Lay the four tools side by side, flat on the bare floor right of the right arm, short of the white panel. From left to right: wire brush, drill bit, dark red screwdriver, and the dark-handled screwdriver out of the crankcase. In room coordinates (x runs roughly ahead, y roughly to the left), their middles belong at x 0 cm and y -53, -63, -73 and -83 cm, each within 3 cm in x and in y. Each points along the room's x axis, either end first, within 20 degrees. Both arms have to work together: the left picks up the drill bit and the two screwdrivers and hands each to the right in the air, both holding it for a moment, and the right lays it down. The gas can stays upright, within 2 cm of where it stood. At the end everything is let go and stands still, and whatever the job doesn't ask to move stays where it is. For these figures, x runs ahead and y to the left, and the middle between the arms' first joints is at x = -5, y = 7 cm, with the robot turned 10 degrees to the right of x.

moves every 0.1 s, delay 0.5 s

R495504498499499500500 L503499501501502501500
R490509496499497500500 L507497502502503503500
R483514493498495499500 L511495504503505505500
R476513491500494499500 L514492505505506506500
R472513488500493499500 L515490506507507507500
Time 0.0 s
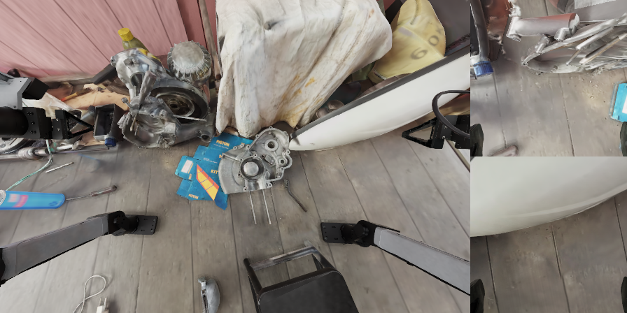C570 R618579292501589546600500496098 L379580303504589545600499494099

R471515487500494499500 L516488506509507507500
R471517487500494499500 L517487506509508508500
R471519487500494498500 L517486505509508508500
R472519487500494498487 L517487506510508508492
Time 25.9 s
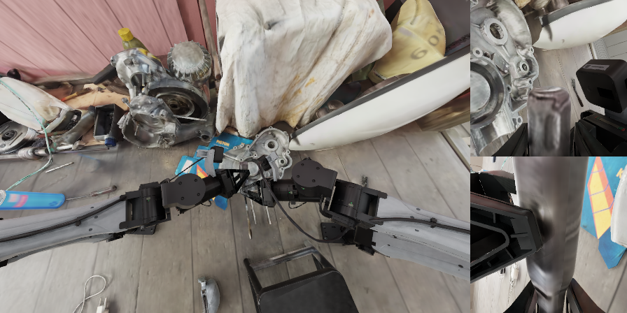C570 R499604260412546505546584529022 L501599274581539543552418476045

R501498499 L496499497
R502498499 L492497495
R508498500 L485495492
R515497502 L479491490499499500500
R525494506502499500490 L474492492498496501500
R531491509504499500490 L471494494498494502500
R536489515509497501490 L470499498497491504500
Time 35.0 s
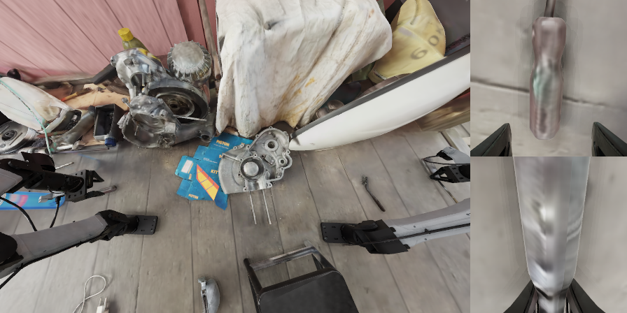C570 R716650277508600500599492514022 L350643268501600499466501594058

R500499502
R501499502
R500498502
R500499502
R501498502
R501498501
R501498502
R501499502
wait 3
R500500500500500500534 L499502499500502500500
R500500500500500500534 L497505499500504500500
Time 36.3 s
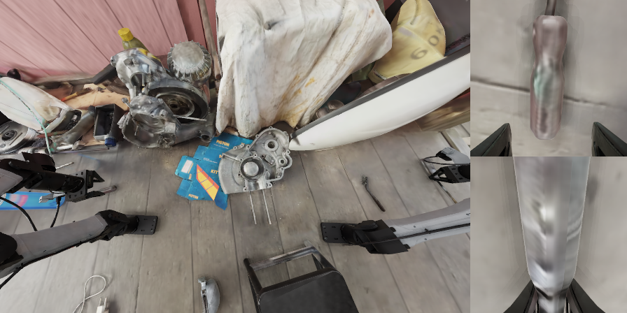C570 R715650277507600500599493514022 L351643268502600499466502594058

R500500499500500500525 L497509498500505500500
R499501499 L497511497500505500500
R499498499 L498512497500504500500
R499495499 L498512498500503500500
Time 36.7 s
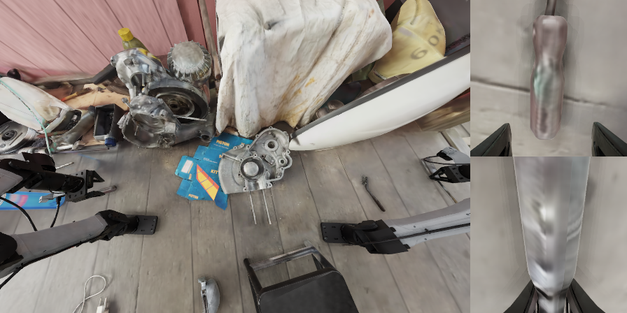C570 R715650277508600500599492514026 L351643268501600499466501594058

R499490499 L499512498
R501485500 L500512498
R501483500 L500510498
R502482501 L500508499
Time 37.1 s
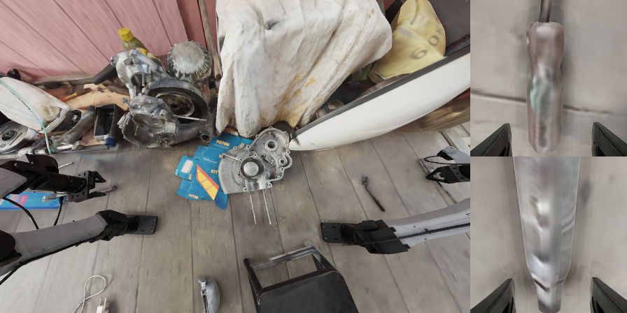C570 R716650277508600501599492514055 L350646268501600499470501595058

R501482500 L499504499
R502483501
R501488500
R501489500
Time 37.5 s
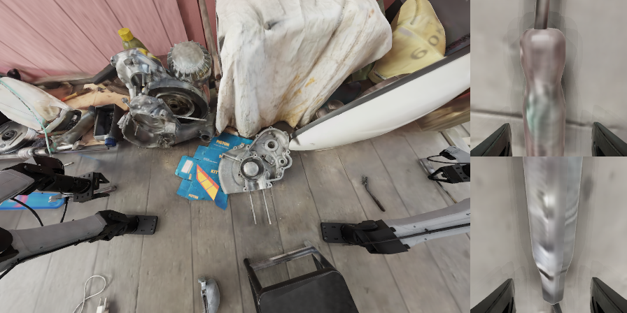C570 R715647277507600500599493514055 L349650268501600500471501596058

R500491499
R501489500
R501491500
R500493500
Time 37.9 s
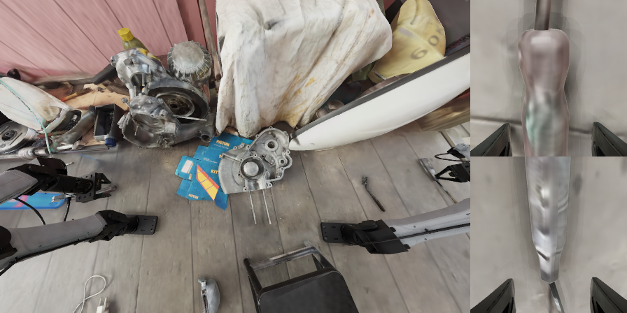C570 R715642277507600500599493514055 L350652267501600499471501596058

R500493500
R501495500
L500500500500500500477
R500503499 L500500500500500500477
